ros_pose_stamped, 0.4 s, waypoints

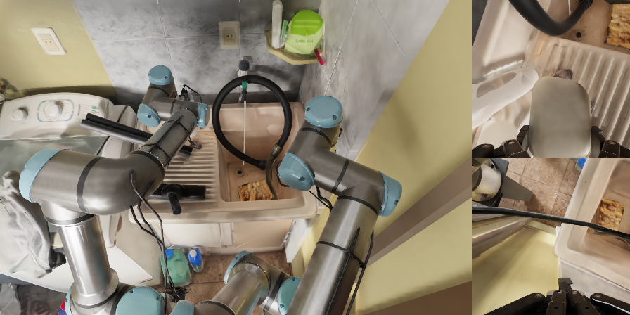R 309 -295 341, 7 -20 -98, 94 33 -1, 0. L 684 170 156, 13 0 -99, -94 -32 -12, 70. Camera -111 -31 1067, 57 -3 -82, -5 -100 0
right_pose: {position: {x: 0.3089, y: -0.2954, z: 0.3405}, orientation: {x: 0.573, y: 0.812, z: -0.063, w: 0.085}}
right_gripper: {position: 0.0003}
left_pose: {position: {x: 0.6840, y: 0.1696, z: 0.1556}, orientation: {x: -0.812, y: 0.581, z: -0.053, w: 0.037}}
left_gripper: {position: 0.0697}

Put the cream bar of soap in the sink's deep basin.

right_pose: {position: {x: 0.3090, y: -0.2952, z: 0.3406}, orientation: {x: 0.573, y: 0.813, z: -0.063, w: 0.085}}
right_gripper: {position: 0.0000}
left_pose: {position: {x: 0.6423, y: -0.0199, z: 0.1170}, orientation: {x: -0.954, y: 0.294, z: -0.013, w: 0.061}}
left_gripper: {position: 0.0295}
